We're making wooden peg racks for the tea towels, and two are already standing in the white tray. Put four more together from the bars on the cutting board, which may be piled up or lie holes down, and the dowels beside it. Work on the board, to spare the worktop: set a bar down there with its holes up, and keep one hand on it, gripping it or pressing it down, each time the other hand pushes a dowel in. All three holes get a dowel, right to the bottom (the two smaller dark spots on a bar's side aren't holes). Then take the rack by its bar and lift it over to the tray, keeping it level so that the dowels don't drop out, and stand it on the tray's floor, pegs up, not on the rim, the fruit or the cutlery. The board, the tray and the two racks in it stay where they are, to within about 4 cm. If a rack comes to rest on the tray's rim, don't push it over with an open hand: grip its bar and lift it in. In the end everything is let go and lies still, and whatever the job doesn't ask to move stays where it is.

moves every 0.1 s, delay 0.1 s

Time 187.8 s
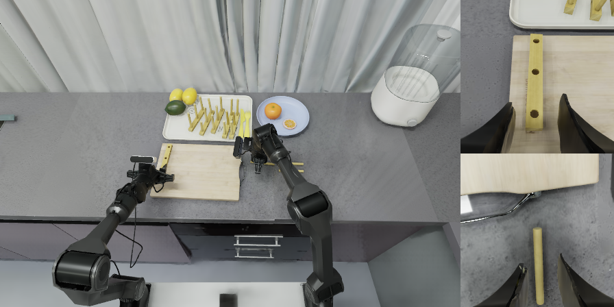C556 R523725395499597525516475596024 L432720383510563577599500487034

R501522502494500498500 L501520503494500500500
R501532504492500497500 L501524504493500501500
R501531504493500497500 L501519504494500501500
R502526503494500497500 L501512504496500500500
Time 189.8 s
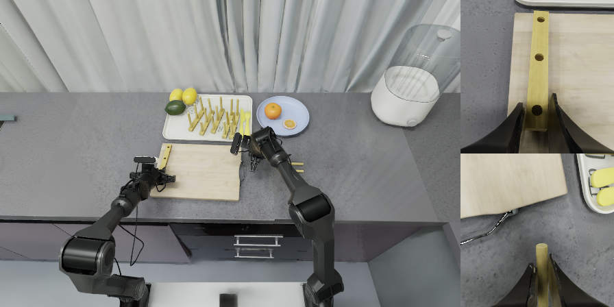C556 R518721398495591542532462587008 L431728384508569572599500489018

R446447491530512540493 L508479491503506501490
R445447490528509544493 L513484489500510503490
R444450488523504548493 L521490488497516504490
R444452487519500551493 L526491490496519504490
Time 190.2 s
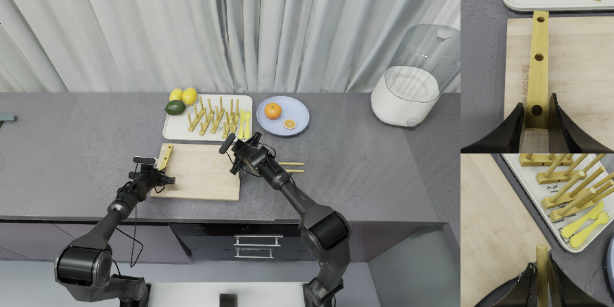C556 R503707393473567569561456566008 L433725381512569571598501482017

R443455485513495553493 L530490492497521503490
R443457482508491555493 L531489492497521501490
R445461480503486554493 L532491491497522500490
R446463478499482554493 L533493491496522499490
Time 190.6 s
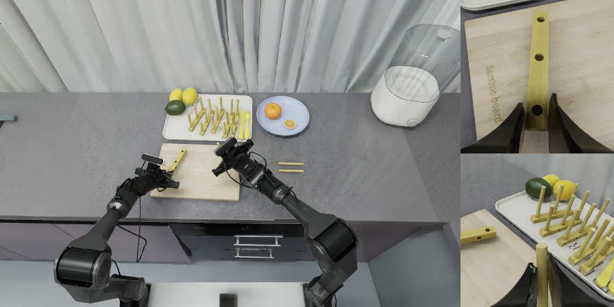C556 R487698388446537575577485562008 L441723378524573564592504461017

R449472479496479548493 L533494490496523497490
R454482482494478542493 L534495489496523496490
R465496488494483531493 L534495488497523494490
R473506492497488521493 L534494487497523493490
